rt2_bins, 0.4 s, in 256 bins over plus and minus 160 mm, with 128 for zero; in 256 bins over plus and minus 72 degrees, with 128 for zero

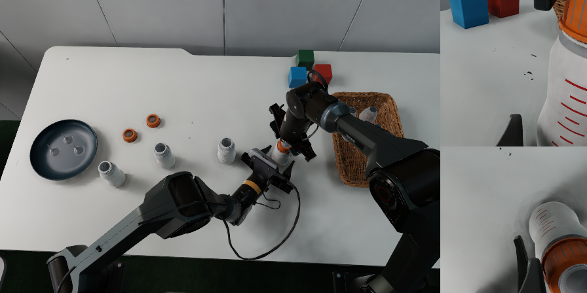R 349 -145 110, 3 0 -100, -85 -53 -3, 52. L 344 -138 28, 77 -59 -24, -61 -79 1, 73. Camera -4 1 858, 41 4 -91, 4 -100 -2

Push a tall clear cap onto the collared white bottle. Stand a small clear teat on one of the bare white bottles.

0 148 74 138 126 126 133 109 102 152 145 131 130 128 64
